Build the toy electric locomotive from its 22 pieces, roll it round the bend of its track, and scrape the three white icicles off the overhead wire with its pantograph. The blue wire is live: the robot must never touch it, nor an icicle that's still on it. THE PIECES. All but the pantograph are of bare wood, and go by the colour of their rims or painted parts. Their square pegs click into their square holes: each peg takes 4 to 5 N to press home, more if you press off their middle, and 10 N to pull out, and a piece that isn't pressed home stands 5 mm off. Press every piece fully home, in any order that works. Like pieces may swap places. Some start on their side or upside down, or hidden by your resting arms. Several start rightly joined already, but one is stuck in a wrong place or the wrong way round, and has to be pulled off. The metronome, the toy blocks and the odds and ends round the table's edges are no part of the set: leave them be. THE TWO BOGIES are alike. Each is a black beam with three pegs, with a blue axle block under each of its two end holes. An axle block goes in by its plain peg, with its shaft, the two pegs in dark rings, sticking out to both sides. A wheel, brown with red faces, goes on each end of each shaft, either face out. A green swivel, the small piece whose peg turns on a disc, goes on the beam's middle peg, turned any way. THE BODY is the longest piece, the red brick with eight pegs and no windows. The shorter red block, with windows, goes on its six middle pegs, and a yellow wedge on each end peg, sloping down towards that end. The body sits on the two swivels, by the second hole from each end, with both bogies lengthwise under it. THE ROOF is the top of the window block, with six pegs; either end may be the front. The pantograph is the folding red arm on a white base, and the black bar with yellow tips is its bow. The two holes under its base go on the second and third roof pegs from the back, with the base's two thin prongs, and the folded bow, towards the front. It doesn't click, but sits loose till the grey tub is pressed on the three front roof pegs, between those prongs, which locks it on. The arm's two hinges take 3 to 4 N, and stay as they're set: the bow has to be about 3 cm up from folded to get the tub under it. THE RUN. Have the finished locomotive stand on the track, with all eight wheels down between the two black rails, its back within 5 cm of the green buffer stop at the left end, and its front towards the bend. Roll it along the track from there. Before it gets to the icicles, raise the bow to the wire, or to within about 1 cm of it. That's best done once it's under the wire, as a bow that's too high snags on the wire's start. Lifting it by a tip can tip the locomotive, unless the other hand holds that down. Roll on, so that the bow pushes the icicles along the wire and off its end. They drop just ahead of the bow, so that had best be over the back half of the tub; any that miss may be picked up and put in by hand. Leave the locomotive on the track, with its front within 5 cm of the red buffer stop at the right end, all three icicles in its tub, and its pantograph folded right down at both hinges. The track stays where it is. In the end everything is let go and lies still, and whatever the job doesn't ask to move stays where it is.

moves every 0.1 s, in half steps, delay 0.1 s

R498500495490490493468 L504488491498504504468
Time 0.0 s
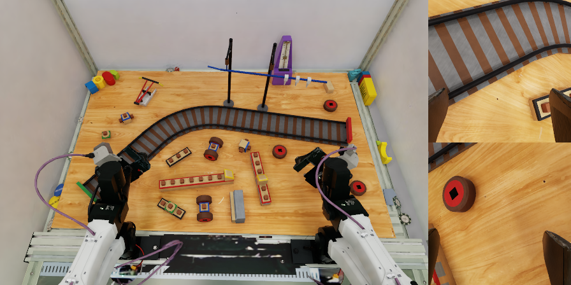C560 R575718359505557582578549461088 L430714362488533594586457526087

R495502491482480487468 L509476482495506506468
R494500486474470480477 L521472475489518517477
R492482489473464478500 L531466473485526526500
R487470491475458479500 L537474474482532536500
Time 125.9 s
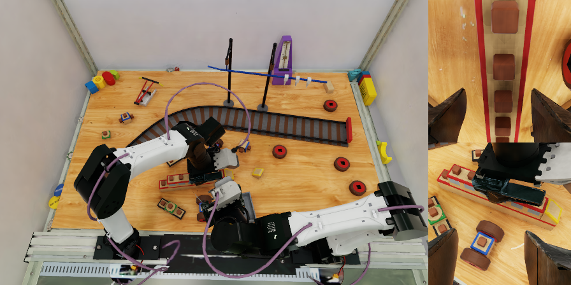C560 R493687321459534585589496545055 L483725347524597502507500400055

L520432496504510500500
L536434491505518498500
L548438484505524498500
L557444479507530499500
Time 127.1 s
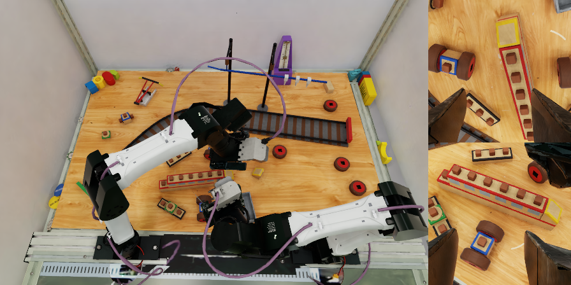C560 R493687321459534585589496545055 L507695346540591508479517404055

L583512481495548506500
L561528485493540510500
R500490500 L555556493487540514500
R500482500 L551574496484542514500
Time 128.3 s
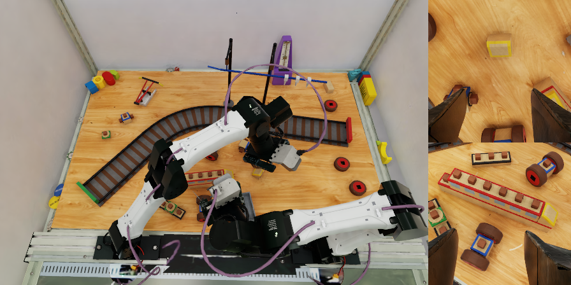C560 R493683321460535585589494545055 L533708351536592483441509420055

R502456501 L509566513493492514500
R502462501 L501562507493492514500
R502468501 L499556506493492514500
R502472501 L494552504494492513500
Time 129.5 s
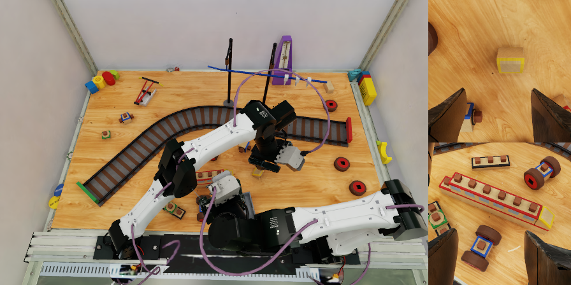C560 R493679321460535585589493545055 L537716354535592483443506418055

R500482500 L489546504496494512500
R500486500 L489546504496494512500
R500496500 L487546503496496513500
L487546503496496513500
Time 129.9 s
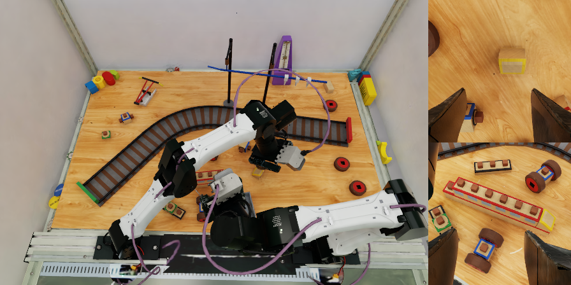C560 R493677321459534585589496545055 L537716354536592483444507418055

L487546503496496513500
L487544503496496512500
L487540503496496512500
L487538503496496512500
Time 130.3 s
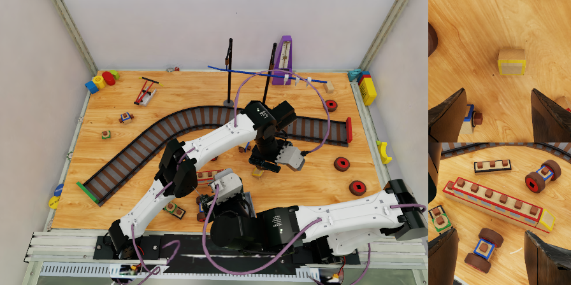C560 R493677321459534585589496545055 L537717354535592483444506417055

L487538503496496512500
L488538501496496512500
L488538501496496512500
L488538501496496512500
L488538501496496512500
L488538501496496512500
L488536501496496512500
L489528499497496510500
L491514500499498506500
L492502498
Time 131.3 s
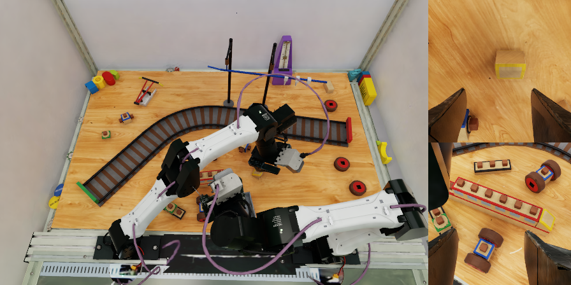C560 R493677321459534585589496545055 L536722354531593482445503417055

L495500497
L495500497
L495500497
L495500497
L492508494496500503500
L486522488495500506500
L484528488492500507500
L489520490496500505500
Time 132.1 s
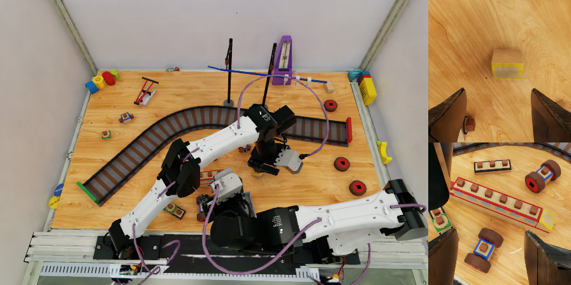C560 R493677321459534585589496545055 L535724354529594481445500416055

L499504497
hold
L503496499
L504492500
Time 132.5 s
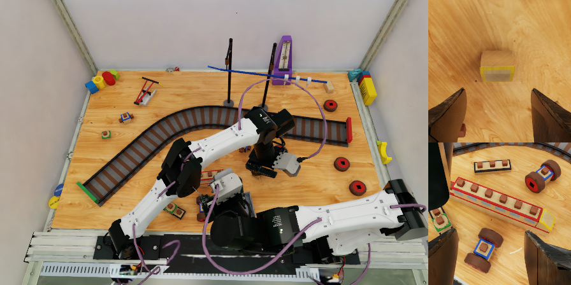C560 R493677321459534585589496545055 L533726353526594480445497416055

L504492500
L504492500
L504492500
L504492500
L503492499
L503492499
L503492499
L503490499
L503490499
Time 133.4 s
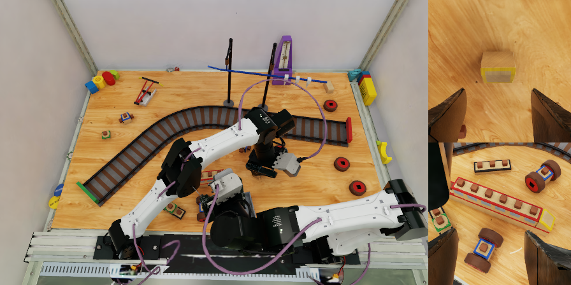C560 R493677321459534585589496545055 L533727353527594480445498416055

L503490499
L503490499
L503490499
L503490499
L503488499
L503486499
L503486499
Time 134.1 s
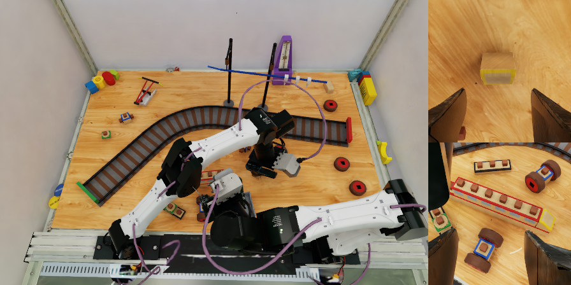C560 R493677321459534585589496545055 L533727353526594480445497416055

L503484499
L503484499
L503484499
L503484499
L503486499
L502500501500498496500
L502514501
L502524501
L505520503
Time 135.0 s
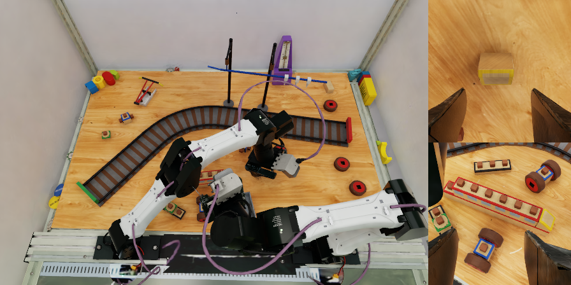C560 R493677321459534585589496545055 L533728353526594480446497416055

L509516504499498493500
L509512504499498493500
L507512504498498495500
L508510502499498493500
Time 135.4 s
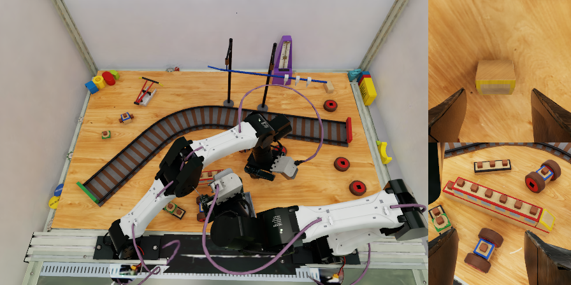C560 R493677321459534585589496545055 L532732353527594480446497416055

L508512502499500493500
L505516498
L509508500
L509500500
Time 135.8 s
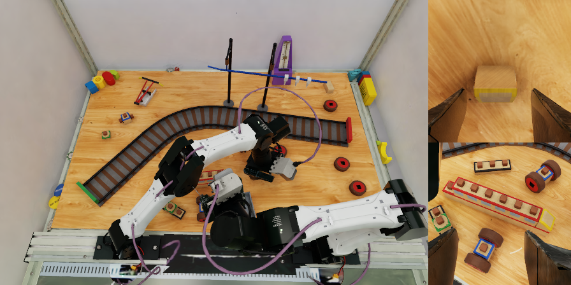C560 R493677321459534585589496545055 L532735353527594480447497415055

L509496500
L505496498
L504494497
L504496497
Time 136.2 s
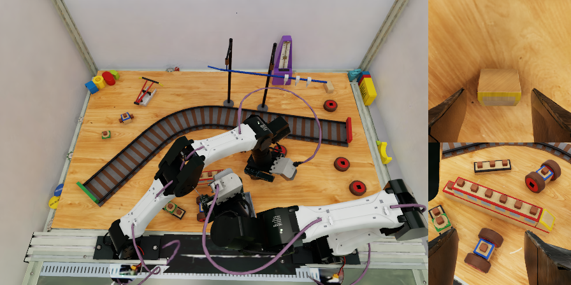C560 R493677321459534585589496545055 L533736353528594480447498415055

L504494497
L504492497
L504494497
L504492497
L504492497
L504492497
L504492497
L504492497
L504494497
L503496499
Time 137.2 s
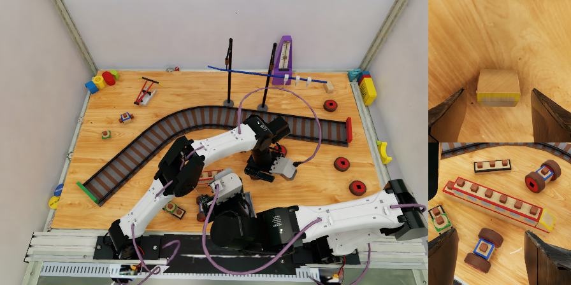C560 R493677321459534585589496545055 L533735353529594480447498415055

hold
hold
hold
L500502500500500500463
